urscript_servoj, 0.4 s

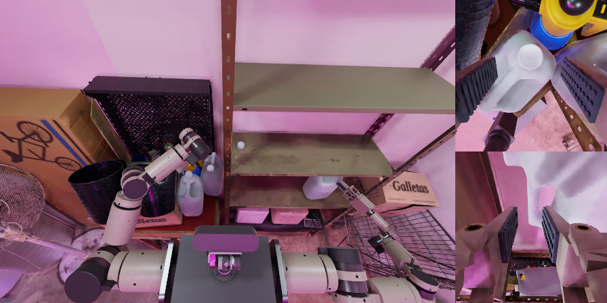R joints 106 -12 33 63 36 62 -51, 447 -667 230, 87 49 0, 2 -3 -100, 23. L joints -45 107 30 -37 -136 103 -91, 452 197 344, 15 15 -98, 71 -71 0, 58. Camera -69 10 1147, 62 -2 -78, 1 -100 3
servoj([1.8560, -0.2176, 0.5710, 1.1028, 0.6297, 1.0780, -0.8844]) # right
rq_move(177) # right
servoj([-0.7804, 1.8745, 0.5284, -0.6442, -2.3763, 1.7923, -1.5878]) # left
rq_move(60) # left

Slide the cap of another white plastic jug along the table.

servoj([1.7019, -0.1741, 0.6481, 1.3859, 0.6969, 1.0352, -1.2317]) # right
rq_move(175) # right
servoj([-0.7615, 1.8042, 0.5291, -0.8709, -2.3511, 1.6421, -1.6868]) # left
rq_move(59) # left
